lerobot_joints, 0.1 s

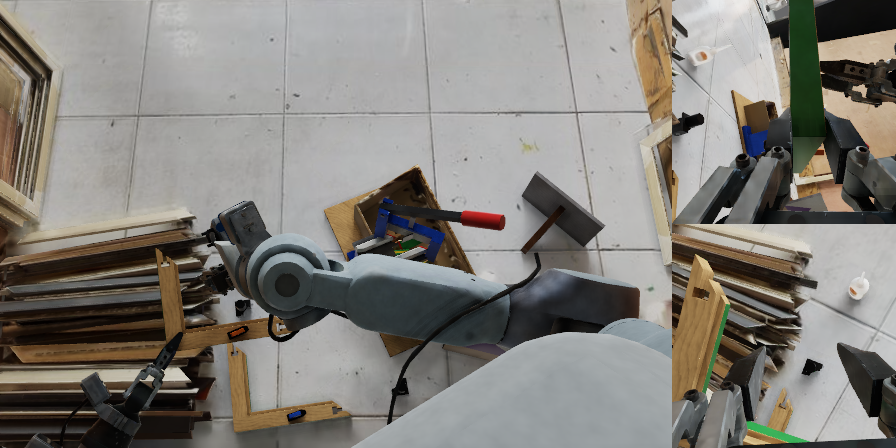R joints -44 73 -20 100 85 -36 66, 464 16 211, 47 18 -87, 7 -98 -17, 54. L joints 51 -49 28 -54 -97 10 65, 406 131 186, 50 -87 0, -27 -16 95, 20. Camera 105 27 1190, 32 -18 -93, -50 -87 0
{"right_j1.pos": -43.6, "right_j2.pos": 72.8, "right_j3.pos": -20.4, "right_j4.pos": 99.8, "right_j5.pos": 85.4, "right_j6.pos": -35.9, "right_j7.pos": 66.0, "right_grip.pos": 54, "left_j1.pos": 51.2, "left_j2.pos": -49.1, "left_j3.pos": 27.8, "left_j4.pos": -54.5, "left_j5.pos": -96.6, "left_j6.pos": 9.8, "left_j7.pos": 65.0, "left_grip.pos": 20}

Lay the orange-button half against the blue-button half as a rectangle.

{"right_j1.pos": -44.0, "right_j2.pos": 77.8, "right_j3.pos": -21.7, "right_j4.pos": 100.4, "right_j5.pos": 87.2, "right_j6.pos": -28.8, "right_j7.pos": 74.7, "right_grip.pos": 54, "left_j1.pos": 50.4, "left_j2.pos": -53.2, "left_j3.pos": 28.8, "left_j4.pos": -49.4, "left_j5.pos": -95.2, "left_j6.pos": 8.4, "left_j7.pos": 66.3, "left_grip.pos": 0}
